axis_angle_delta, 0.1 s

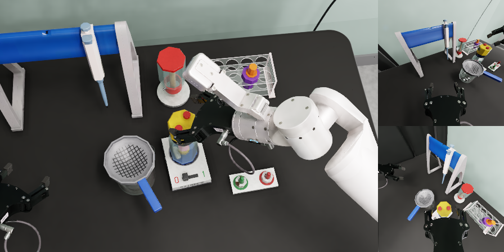R 532 -55 230, 45 63 -64, 81 -58 0, 71. L 462 257 180, 78 -37 -50, -43 -90 0, 70. Camera 179 -19 1007, 39 -4 -92, -11 -99 0

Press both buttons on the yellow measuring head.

right position: 0.2 0.2 -0.5; rotation: -0.08 -0.06 0.99 0.4; gripper: 3.1
left position: 0.0 0.0 0.0; rotation: -0.26 0.93 0.25 0.1; gripper: 7.1
